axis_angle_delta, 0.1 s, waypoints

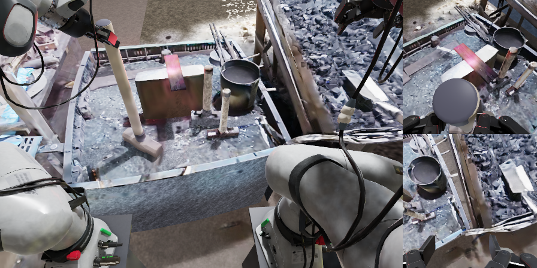R 319 -440 610, 40 -12 -91, -27 -96 1, 77. L 457 202 530, 55 -34 -76, -53 -85 0, 40. Camera -213 -30 904, 63 -4 -78, -6 -100 0

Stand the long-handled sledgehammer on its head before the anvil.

right position: 0.0 0.0 0.0; rotation: 0.29 -0.67 -0.68 0.1; gripper: 7.7
left position: 0.5 0.3 0.7; rotation: -0.43 -0.79 0.44 2.9; gripper: 7.7
